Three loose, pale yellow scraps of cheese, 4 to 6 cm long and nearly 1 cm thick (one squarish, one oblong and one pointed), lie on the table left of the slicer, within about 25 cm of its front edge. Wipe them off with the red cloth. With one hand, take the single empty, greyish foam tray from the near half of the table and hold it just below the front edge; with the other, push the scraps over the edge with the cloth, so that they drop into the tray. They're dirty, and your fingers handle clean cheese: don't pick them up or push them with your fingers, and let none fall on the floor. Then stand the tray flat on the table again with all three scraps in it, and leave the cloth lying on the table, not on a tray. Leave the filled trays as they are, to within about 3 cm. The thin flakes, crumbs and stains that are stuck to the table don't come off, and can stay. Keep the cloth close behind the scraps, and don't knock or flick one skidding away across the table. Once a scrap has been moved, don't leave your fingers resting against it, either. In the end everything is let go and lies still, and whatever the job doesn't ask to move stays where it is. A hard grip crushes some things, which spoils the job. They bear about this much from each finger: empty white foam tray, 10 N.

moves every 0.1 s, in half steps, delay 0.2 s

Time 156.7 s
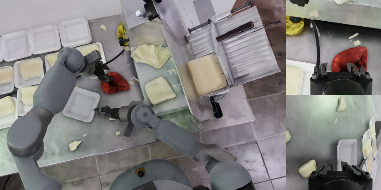C574 R442796314425563521440422518023e574761252 L462795360540590518539501408056e412693265

R487500504e508490538 L497508504
R497502504502500498484 L498506502502498500460
R498500502500500498484 L498504500500498502460
R500498502500500500491 L496506497500498502460
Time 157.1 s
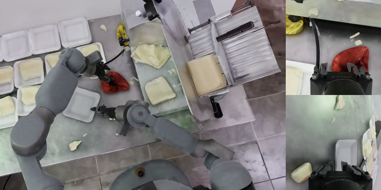C574 R439797315425563521440422519020e573761256 L463797361540590519540501408051e413694266

R499496504 L499504496500500500473
L499506494498500500484
L499504496498500500491
L498502500500500500491
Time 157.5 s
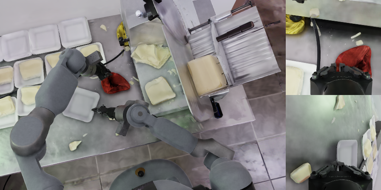C574 R439797315425563521440422519007e573760256 L463797361540590519540502408010e413694265

L500502500500500500491
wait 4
R500492498 L500498502
R501484494 L499494504
R502462486 L498490502
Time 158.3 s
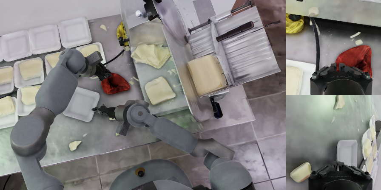C574 R439797315425563521440422519007e573760257 L463798361540590519540501408010e413694265

R504446478500498500500e515492519 L498484502
R513452449502488502500e536488516 L496486477
R525468425504478501500 L496490453502504500491
R535490402500472500500 L502492441
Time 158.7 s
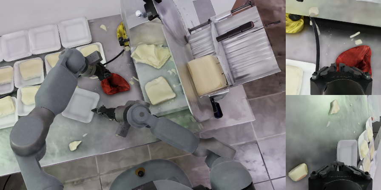C574 R440789310425563519439422517007e577759257 L461797359539590519541501409010e410693264

R538496393500470502500 L510490443
R541502391500470502500 L510490455500504498491
R541502389500468502500 L508490465
R541500391500468502500 L506490479
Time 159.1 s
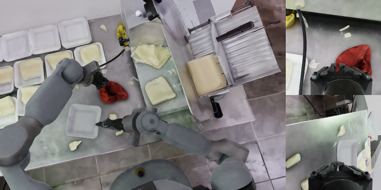C574 R448788290422562503438422504007e589756256 L460797348540590518539501408010e401692258

R541502389500468500500e548482480 L502492488
R539500389500468502500e545482483 L504490499
R539498389500468502500 L502490502
R543502392500468500500 L501492504
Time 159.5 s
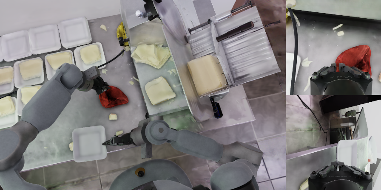C574 R456788268422561485440421489007e600752253 L461797344540590517538501407010e398691255

R541500389500468502500 L499492504
R531518410500476502500e530474515 L499492504
R522534429498482500500e520480524 L501492506
R509564461500488498500 L501494504e503486507
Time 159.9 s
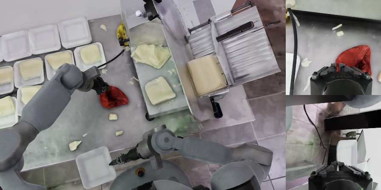C574 R464789247426560469445420477007e606748253 L461797344540590517538501407010e398691255

R494582485 L501496504e505486507
R491592492
R491592490e481508515
R502578498498502498500e492498523
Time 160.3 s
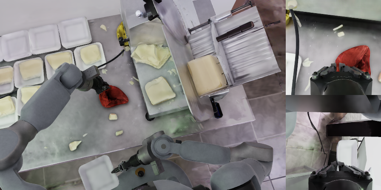C574 R464804243428560466446420473007e607747255 L461796344540590518538502407010e398689255

R512562510500504498500
R532534524500508498500
R549512533498510498500
R554498540500512500500e549458510
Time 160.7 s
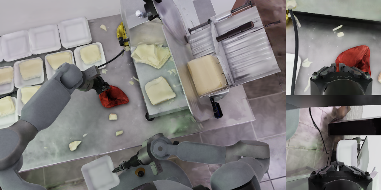C574 R466816245427561468444420476007e607746257 L461796344540590518538501407010e398689256

R550494539500512500500e549456510 Le503486507
R553498533500512500500 Le505486507
R551496537500512500500
R553498535500510500500
